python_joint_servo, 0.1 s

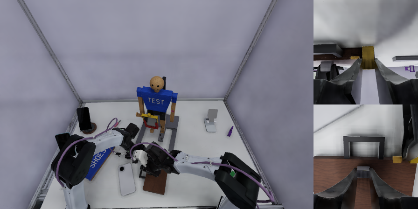R joints 54 97 54 -14 -14 -19, 200 18 43, 13 58 -80, 98 -22 0, 20. L joints -29 111 67 -39 24 -109, 280 38 32, -8 -41 -91, 98 -20 0, 18. Camera -79 -18 836, 69 -1 -72, -2 -100 0
right.servo_j([0.942, 1.698, 0.948, -0.240, -0.247, -0.338])
right.gripper.move(0.020)
left.servo_j([-0.511, 1.937, 1.171, -0.677, 0.415, -1.900])
left.gripper.move(0.018)

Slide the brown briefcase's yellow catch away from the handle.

right.servo_j([0.902, 1.552, 0.857, -0.190, -0.308, -0.341])
right.gripper.move(0.013)
left.servo_j([-0.510, 1.933, 1.168, -0.677, 0.415, -1.902])
left.gripper.move(0.000)
